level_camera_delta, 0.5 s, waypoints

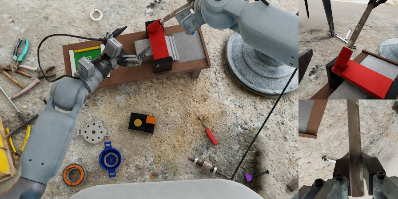R 139 841 590, -11 79 61, -58 -54 60, 15. L -34 851 476, 66 17 73, 74 0 -67, 101. Camera 1197, 0 96 29, 100 0 0

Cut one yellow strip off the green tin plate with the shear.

R489510498500500500485
